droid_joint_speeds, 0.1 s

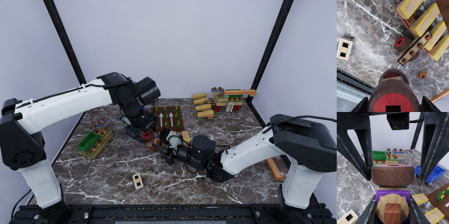R joints 72 104 42 61 8 -9, 195 55 191, 48 88 0, 87 -47 14, 31. L joints -57 102 103 -77 2 -107, 210 85 210, 10 -23 -97, 78 -59 23, 63. Camera -179 3 660, 76 1 -65, 0 -100 -1

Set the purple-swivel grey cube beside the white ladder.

[0.00, 0.00, 0.00, 0.00, 0.00, 0.00, 1.00, 0.01, 0.01, 0.15, -0.13, 0.00, 0.01, 0.32]
